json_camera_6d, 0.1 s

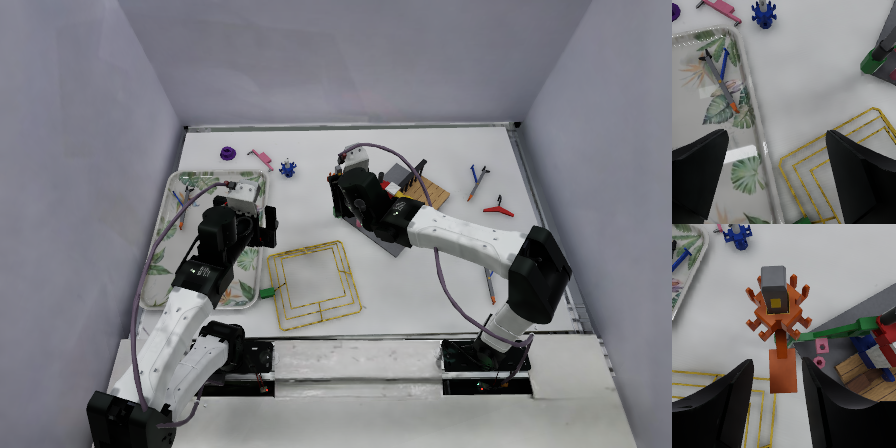R 21 -72 908, -32 -48 82, 93 -30 19, 40. L -184 -13 882, 22 -58 79, 97 20 -12, 82. Camera 959, 0 -50 -87
{"right": {"position": [0.021, -0.072, 0.908], "rotation": [-0.158, -0.825, -0.542, 0.933, -0.305, 0.193], "gripper": 0.040}, "left": {"position": [-0.184, -0.013, 0.882], "rotation": [0.089, -0.790, -0.606, 0.972, 0.201, -0.120], "gripper": 0.082}}

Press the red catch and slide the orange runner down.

{"right": {"position": [0.022, -0.074, 0.903], "rotation": [-0.151, -0.822, -0.550, 0.933, -0.302, 0.194], "gripper": 0.041}, "left": {"position": [-0.183, -0.012, 0.884], "rotation": [0.093, -0.793, -0.602, 0.971, 0.206, -0.121], "gripper": 0.083}}
